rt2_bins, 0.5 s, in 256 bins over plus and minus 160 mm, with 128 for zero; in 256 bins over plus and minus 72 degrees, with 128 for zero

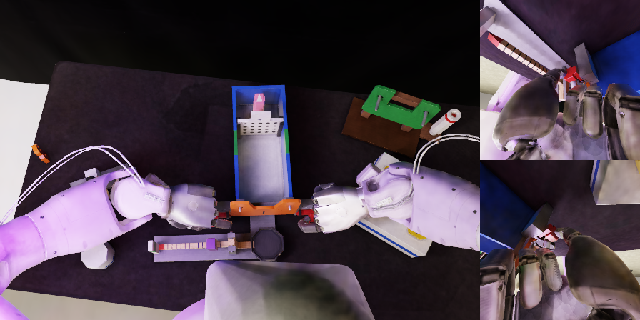R 344 -107 77, 14 30 -94, 15 -95 -28, 19, tips -53 -81 194, -48 -105 194, -28 -77 100, -9 -79 93, 10 -87 83. L 316 117 76, 3 -27 -96, 25 -93 27, 18, tips -46 83 194, -46 109 194, -23 75 103, -3 77 97, 16 85 87. Camera 180 48 1045, 29 2 -96, 8 -100 0

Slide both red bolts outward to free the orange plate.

0 129 126 128 128 128 128 224 128 128 128 128 128 128 128 128 128 128 128 128 128 128 128 127 130 127 128 128 128 226 128 128 128 128 128 128 128 128 128 128 128 128 128 128 128
